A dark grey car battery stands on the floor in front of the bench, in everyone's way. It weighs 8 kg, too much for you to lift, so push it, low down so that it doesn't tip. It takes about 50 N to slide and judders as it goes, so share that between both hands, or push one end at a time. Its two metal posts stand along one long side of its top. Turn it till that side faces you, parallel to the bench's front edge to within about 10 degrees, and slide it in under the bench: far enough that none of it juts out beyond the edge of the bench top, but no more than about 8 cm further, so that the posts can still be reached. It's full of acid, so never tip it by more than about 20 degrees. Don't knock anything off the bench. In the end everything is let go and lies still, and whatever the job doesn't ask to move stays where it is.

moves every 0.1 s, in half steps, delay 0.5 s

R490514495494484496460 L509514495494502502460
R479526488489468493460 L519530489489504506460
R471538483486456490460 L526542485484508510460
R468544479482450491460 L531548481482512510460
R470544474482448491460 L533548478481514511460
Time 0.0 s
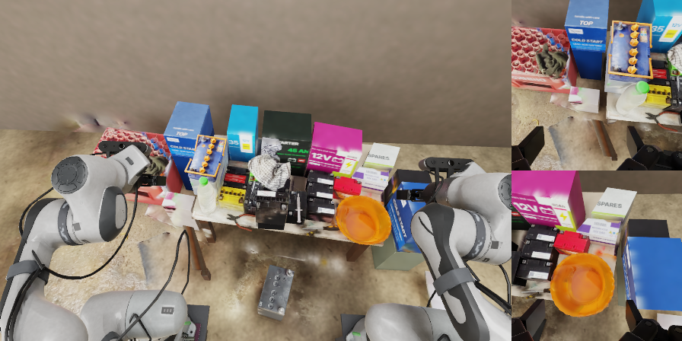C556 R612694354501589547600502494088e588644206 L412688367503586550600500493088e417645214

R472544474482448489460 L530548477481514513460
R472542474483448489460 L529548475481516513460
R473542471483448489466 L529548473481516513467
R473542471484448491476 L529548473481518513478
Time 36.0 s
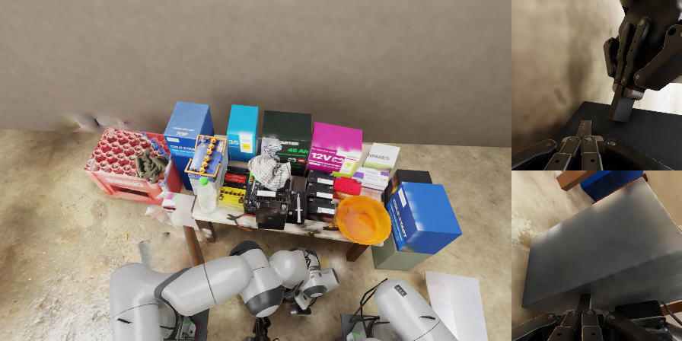C556 R500853302502523597545413520000e523719230 L504860305421557479443418492000e492721303

R404482584511490513500 L424474592510526509500
R400482592512488515500e484522556 L422474599509528507500e511452501
R397484599510488516500e480522564 L420474600509530507500
R398486603509486514500 L425474600508530506500
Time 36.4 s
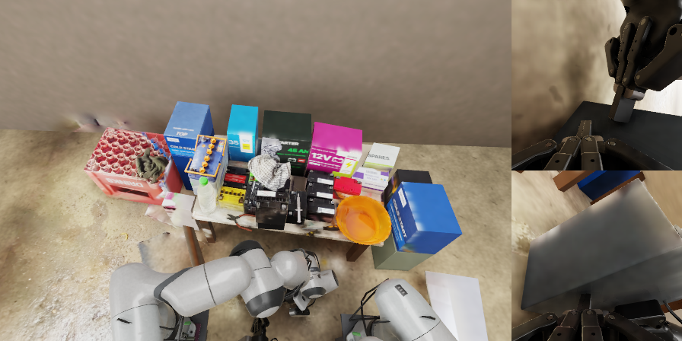C556 R497852303503523597547414519000e522719231 L502859305420558482443418492000e493719302

R399486607511486513500e482524565 L425476602508532506500e510450499
R401488604509486514500e481524568 L423478601508530504500
R406490607508486512500 L427480601508528504500e508454499
R406488607510484509500e484522563 L425480602508530504500e509450497
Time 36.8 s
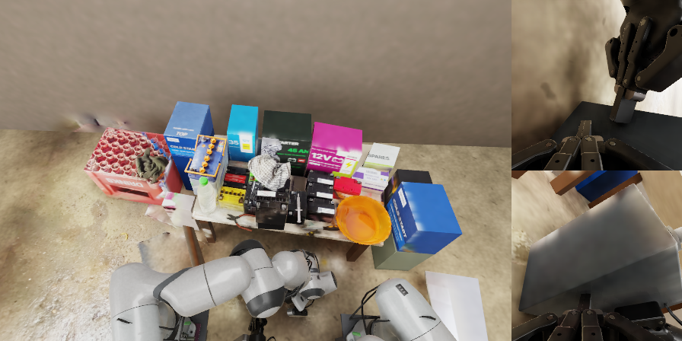C556 R495851304504522597548414517000e521719233 L500859306419557485443418494000e494717302

R403488610510484509500e483524567 L427478606508532504500
R500500500500500500500 L500500500500500500500
R500500500 L500500500
R484500510
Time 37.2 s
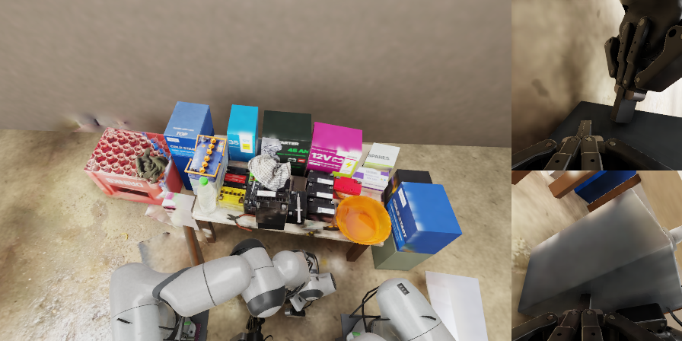C556 R493851305504522598549415517000e520719235 L499858307419557488443418496000e494715302

R489502512
R493506511
R496508506e494502515
R497510503e494502515
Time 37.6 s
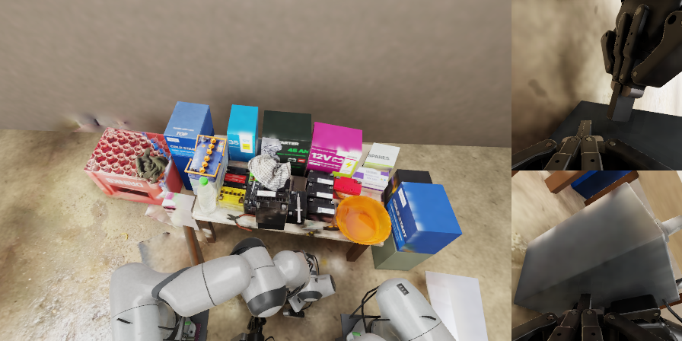C556 R495850304507521598549414515000e520719235 L498858308419558490442419498000e494713302

R497510503
R497510503
R494510502
R496508499
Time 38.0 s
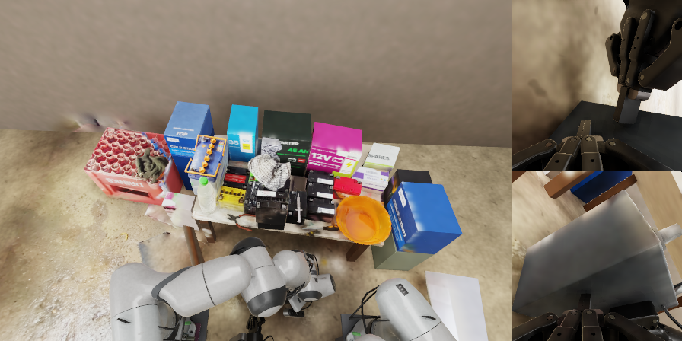C556 R494849305506520598549414515000e521719234 L498858307419558490442419498000e494713302

R496506499
R497504497
R497504499
hold
